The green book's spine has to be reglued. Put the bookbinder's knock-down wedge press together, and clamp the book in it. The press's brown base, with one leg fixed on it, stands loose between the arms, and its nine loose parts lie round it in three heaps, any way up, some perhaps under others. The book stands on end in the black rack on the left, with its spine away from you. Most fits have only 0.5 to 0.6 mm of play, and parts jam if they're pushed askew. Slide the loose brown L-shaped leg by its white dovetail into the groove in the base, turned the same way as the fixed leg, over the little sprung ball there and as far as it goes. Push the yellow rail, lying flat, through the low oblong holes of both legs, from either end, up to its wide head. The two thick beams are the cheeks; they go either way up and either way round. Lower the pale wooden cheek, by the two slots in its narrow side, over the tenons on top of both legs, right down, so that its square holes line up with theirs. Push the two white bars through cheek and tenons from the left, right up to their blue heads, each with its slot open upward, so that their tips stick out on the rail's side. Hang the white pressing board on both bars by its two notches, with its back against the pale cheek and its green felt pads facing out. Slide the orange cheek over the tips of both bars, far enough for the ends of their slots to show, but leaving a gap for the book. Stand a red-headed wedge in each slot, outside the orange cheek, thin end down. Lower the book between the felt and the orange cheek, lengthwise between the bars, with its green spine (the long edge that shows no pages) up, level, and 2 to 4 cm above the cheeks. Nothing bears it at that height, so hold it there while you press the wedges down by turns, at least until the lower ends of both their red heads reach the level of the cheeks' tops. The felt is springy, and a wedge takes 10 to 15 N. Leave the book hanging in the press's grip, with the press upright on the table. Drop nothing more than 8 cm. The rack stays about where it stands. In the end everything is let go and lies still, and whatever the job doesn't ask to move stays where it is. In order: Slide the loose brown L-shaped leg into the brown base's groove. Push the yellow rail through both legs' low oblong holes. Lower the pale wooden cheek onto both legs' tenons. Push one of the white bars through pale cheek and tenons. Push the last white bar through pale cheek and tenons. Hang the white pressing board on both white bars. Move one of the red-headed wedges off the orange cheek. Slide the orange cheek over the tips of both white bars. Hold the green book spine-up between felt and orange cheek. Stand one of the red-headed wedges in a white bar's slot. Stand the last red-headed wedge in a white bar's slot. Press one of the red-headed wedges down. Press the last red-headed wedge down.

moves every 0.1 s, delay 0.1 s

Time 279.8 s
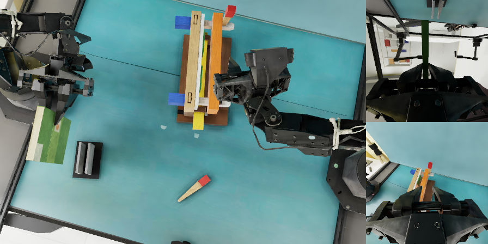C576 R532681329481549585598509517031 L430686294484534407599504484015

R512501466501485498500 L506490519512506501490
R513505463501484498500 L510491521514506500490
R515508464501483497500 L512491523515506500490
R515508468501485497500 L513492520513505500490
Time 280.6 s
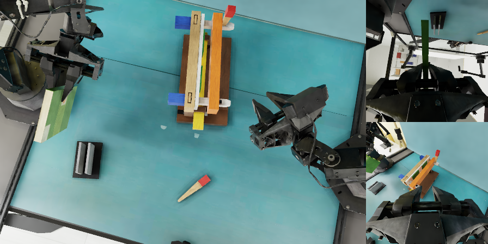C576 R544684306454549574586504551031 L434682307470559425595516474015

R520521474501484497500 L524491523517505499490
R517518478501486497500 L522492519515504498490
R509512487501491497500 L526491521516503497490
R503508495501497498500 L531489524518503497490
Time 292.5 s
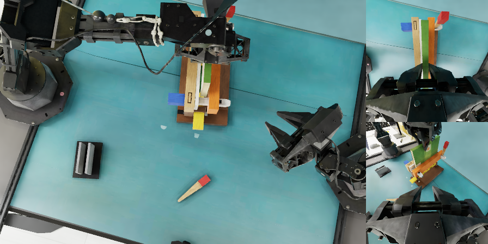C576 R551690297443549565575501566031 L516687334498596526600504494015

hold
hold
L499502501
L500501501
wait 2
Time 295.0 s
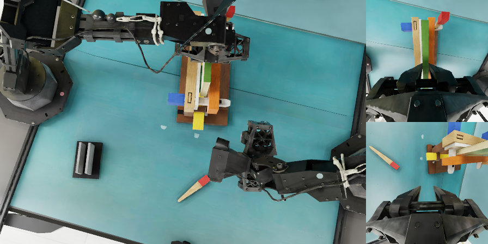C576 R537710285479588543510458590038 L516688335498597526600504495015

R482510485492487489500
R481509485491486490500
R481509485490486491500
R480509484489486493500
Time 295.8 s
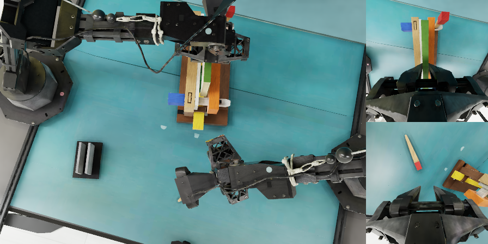C576 R527722274495598519462481591038 L516688335498597526600504495015

R486500491492493500500
R486500491492492500500
R486499491492493500500
R487497493494495501500
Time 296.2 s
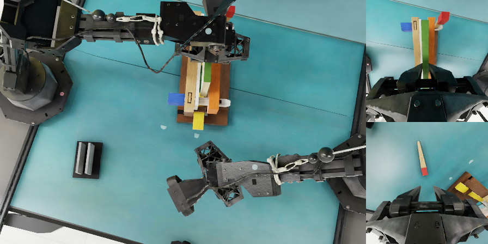C576 R523725271498599510450491586038 L516688335498597526600504495015

R489496495495496501500
R490495495495496502500
R490495495495496502500
R489494495495496503500
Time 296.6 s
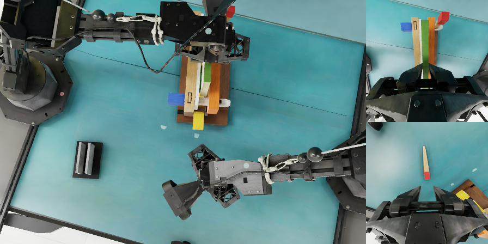C576 R521727268500600505444496583038 L516688335498597526600504495015

R489495495495496502500
R491494496496498502500
R493491499497500503500
R494490500498501503500
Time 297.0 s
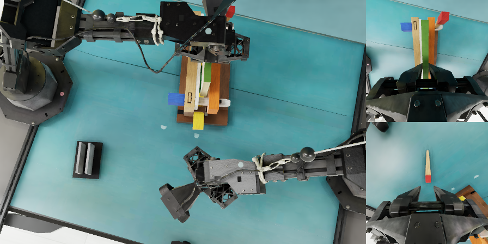C576 R520729267501600501439500580038 L516688335498597526600504495015

R495490500499501503500
R494489500499501504500
R494489500499501504500
R495490500499501503500
R496490500
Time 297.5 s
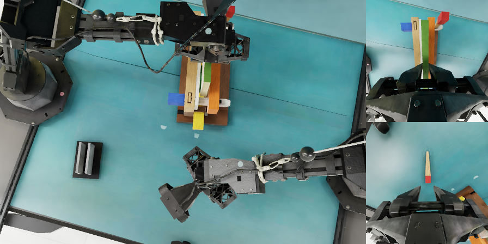C576 R519728267500600500440500580038 L516688335498597526600504495015

R498493500
R499497500
R499498500
hold
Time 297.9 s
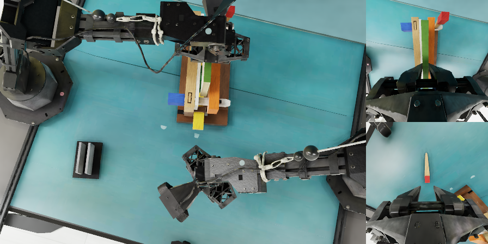C576 R519727267499600500440499580038 L516688335498597526600504495015

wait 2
R500511499
R499520499
R499527498
R504525498500499497500
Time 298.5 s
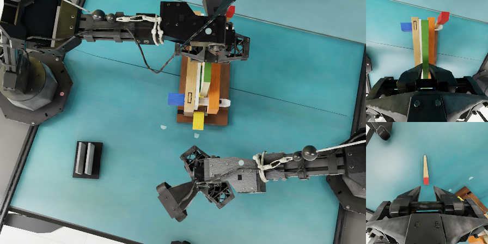C576 R517728267496600500440498580038 L516688335498597526600504495015

R506523499501499497500
R507522499501499497500
R507519498500499496500
R507518498500499496500
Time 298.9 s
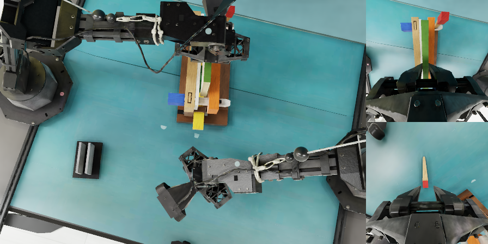C576 R516732267495600500440497580038 L516688335498597526600504495015

R507518498500499497500
R506518498
R507518498500500497500
R508519498500500496500
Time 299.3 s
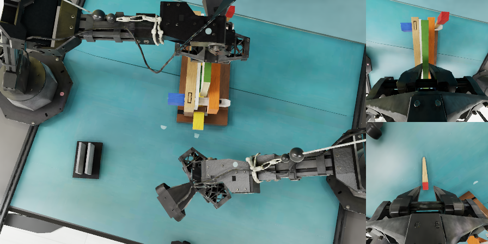C576 R516735267495600500440497580038 L516688335498597526600504495015

R508519498500500496500
R508517499501499496500
R508514498501499497500
R508512498500499497500
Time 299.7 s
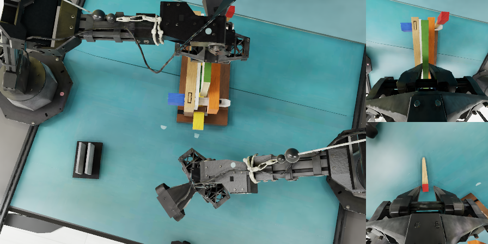C576 R516737267496600500440498580038 L516688335498597526600504495015

R508511498
R508510498500500497500
R508510498500500497500
R506508498
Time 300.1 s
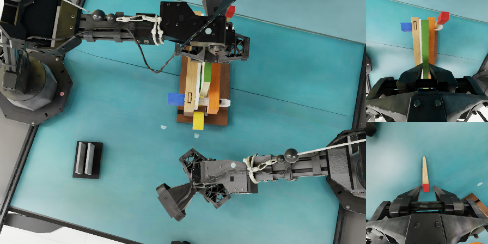C576 R516738267496600500440498580038 L516688335498597526600504495015

R503505499
R502502499
hold
hold
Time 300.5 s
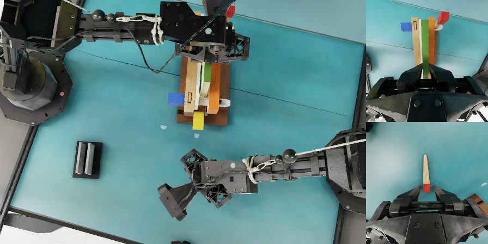C576 R518740267498600500440499580038 L516688335498597526600504495015

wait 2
R500500499500499500461
R500500499500500500461
R500500499500500500475
R500500499500500500483
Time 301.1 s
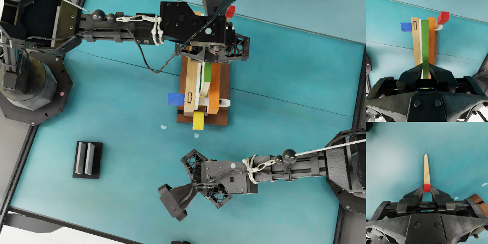C576 R518740267498600500440499580018 L516688335498597526600504495015

R499500501500500500483
R500500501500500500483
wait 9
R500489499
R500479500
R506466499501500500490
R511456499
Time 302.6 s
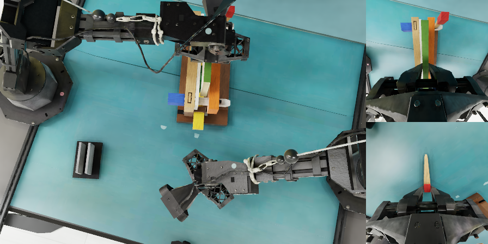C576 R520738267501600500440501580018 L516688335498597526600504494015

R522462502504496500490
R532473505507493497490
R535481507509492496490
R534482513512490494490
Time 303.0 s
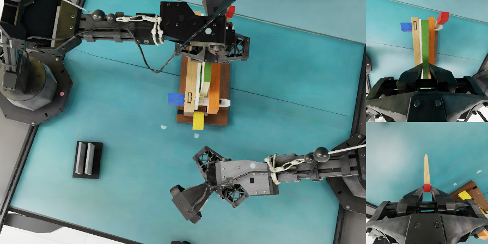C576 R528727269502600506436497577018 L516688335498597526600504494015

R534483519515488493490
R522488515511491495490
R519488518512491495490
R520486523514489494490
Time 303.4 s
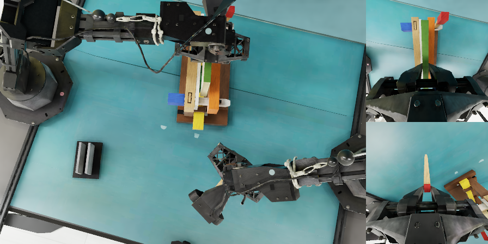C576 R537722274508597521427491568018 L516688335498597526600504494015

R521482527517488492490
R519481529518488491490
R516479529519488491490
R514478530519488491490
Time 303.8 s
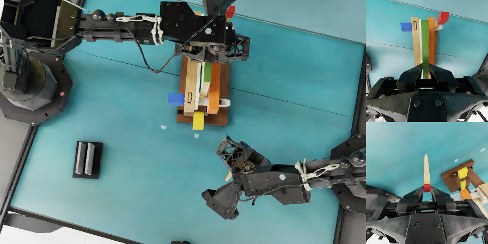C576 R544716284513590541418487555018 L516688335498597526600504494015

R512475529520489491490
R510474529521490491490
R506470527521490492490
R505468527521491492490
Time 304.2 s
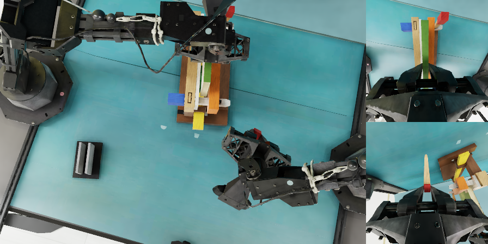C576 R548708294515577562410484541018 L516688335498597526600504494015

R503466525521491492490
R502466524522492492490
R499463522523493492490
R497461520523493493490
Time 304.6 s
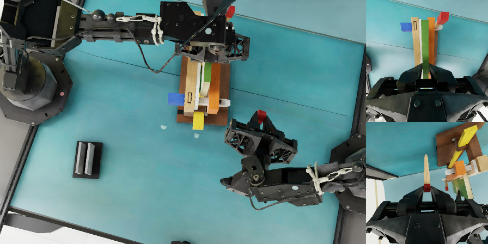C576 R549697303514558580405484528018 L516688335498597526600504494015

R494460517524494493490
R491460515524494494490
R486460513524495494490
R481460511524495495490
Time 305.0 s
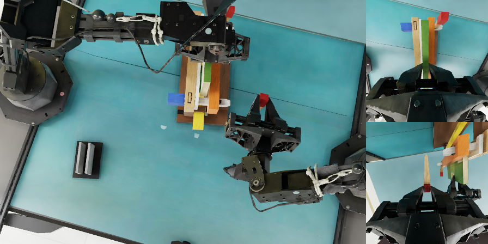C576 R547685308512537592403485519018 L516688335498597526600504494015

R471466509522495497490
R466474507520496497490
R469481506516498498490
R475492506510499499490
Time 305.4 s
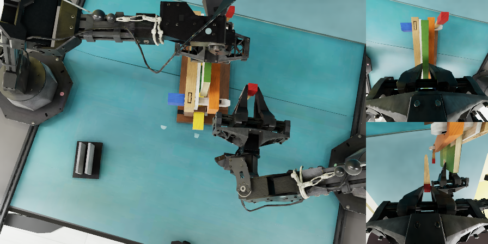C576 R538674311507510599401487508018 L516688335498597526600504494015

R481501506506500500490
R484506506504500500490
R486505505503500501490
R491502504
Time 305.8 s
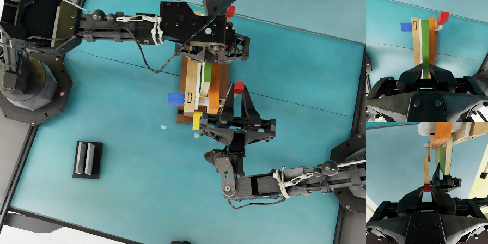C576 R532676312507504600401489507018 L516688335498597526600504494015

R494502503
R496503502
R496505502
R497505503
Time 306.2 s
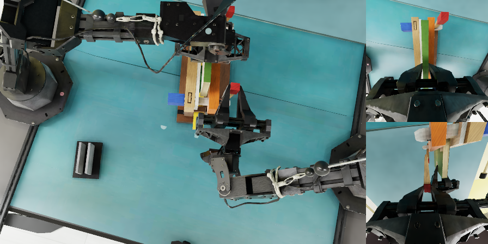C576 R531678313507504600401488507018 L516688335498597526600504494015

R498505503
R499504503
R499501502
R499500502
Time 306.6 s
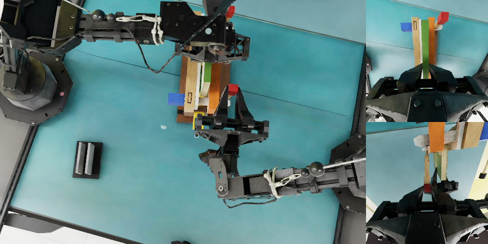C576 R530680313506504600401488507018 L516688335498597526600504494015

R499499502
R500498503
R499498502
R499498501
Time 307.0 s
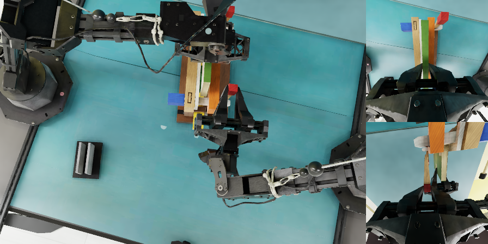C576 R530680313507503600401488507018 L516688335498597526600504494015

hold
hold
hold
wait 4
R499502500
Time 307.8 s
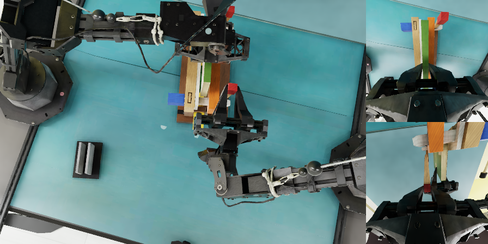C576 R530680313507502600401487507018 L516688335498597526600504494015

R499504500
R499505500
R499506500
R498506501
R498506501
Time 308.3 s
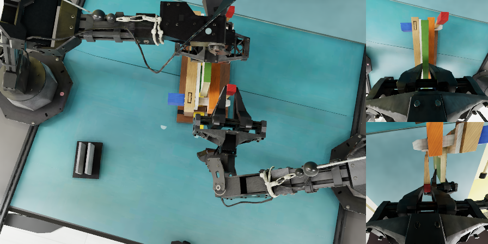C576 R529681313507502600401487507018 L516688335498597526600504494015

R499504501
R499502500
hold
hold
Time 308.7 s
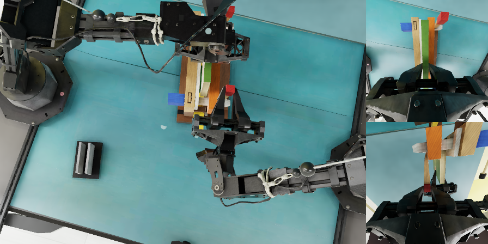C576 R529683313507502600401487507018 L516688335498597526600504494015

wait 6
R501501500
R501502500
R500503500
R500504500
R500504500
R500505500
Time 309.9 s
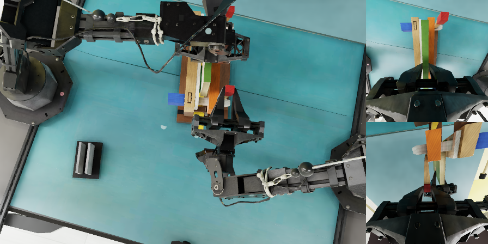C576 R529683313507502600401487507018 L516688335498597526600504494015

R500506500
R500507500
R500507500
R499509500
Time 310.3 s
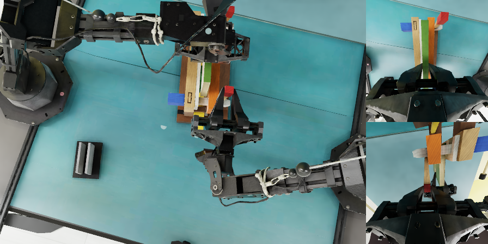C576 R529685313507502600401486507018 L516688335498597526600504494015

R499508500
R499509500
R500506500
R500504500
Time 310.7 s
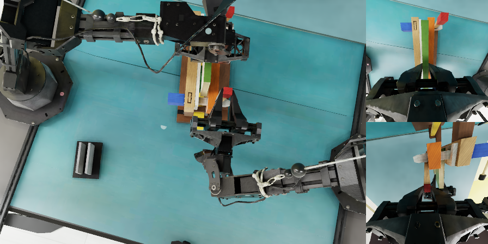C576 R528687313507502600401487507018 L516688335498597526600504494015

R500503500
R501503500
hold
hold
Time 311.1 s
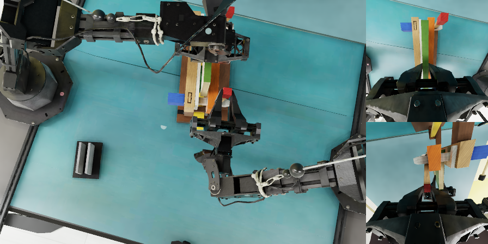C576 R528688314507502600401487507018 L516688335498597526600504494015

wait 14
L500501499
L500501501
L500503500
L499504500
L499507500
L499508500
L498509500
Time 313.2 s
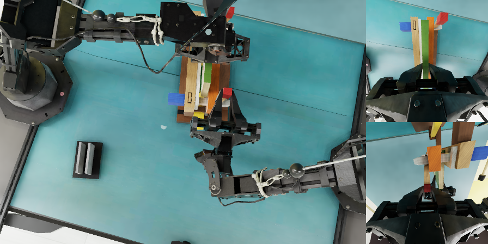C576 R528688314507502600401487507018 L516688335498597526600503494015

L498510500
L499510499499501500490
L498509500
L499509501
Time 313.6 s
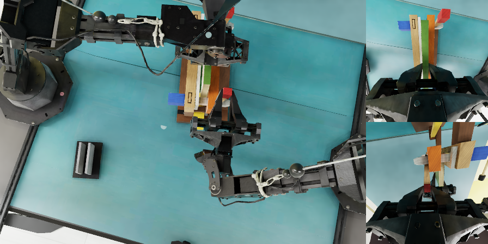C576 R528688314507502600401487507018 L516691335498597526600504494015

L499508500
L498508500
L499509500
L499508500
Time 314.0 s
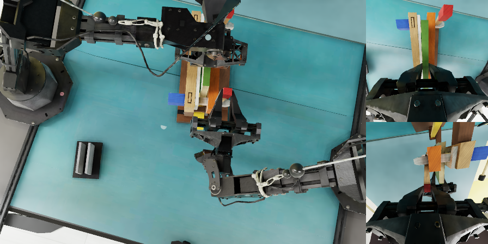C576 R528688314507502600401487507018 L516694335498597525600504493015

L499508501
L499508500
L499508500
L499508499
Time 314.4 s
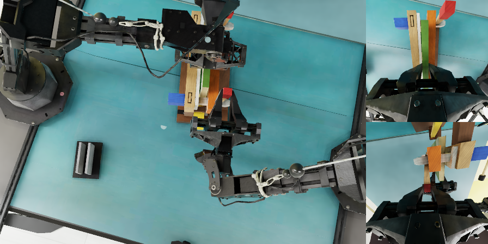C576 R528688314507502600401487507018 L516697335498597525600503493015

L499510500
L499509500
L499507500
L499504500
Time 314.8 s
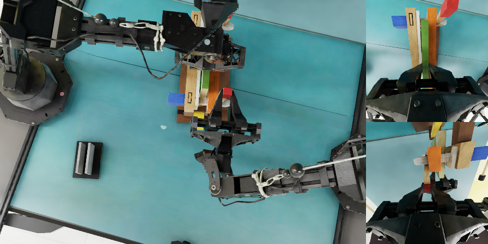C576 R528688314507502600401487507018 L516699335499597525600503493015

L499503500
L499502500
L499503500
L499503500
L499502500
hold
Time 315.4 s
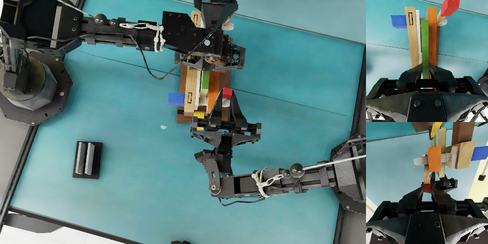C576 R528688314507502600401487507018 L516699335499597525600503493015

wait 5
R499503499
R500507499
R500510500
R500512500
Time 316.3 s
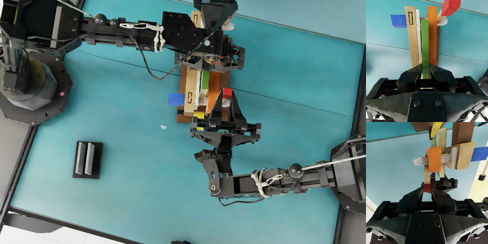C576 R528689314507502600401487507018 L516700335499597525600503493015

R499513499
R500513499
R500514499
R499515499
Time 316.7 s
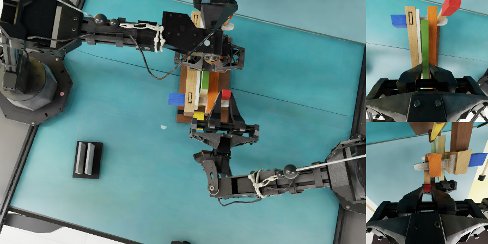C576 R528692314507502600401486507018 L515700335499597525600503493015

R500515500
R500514500
R500514500
R500514500
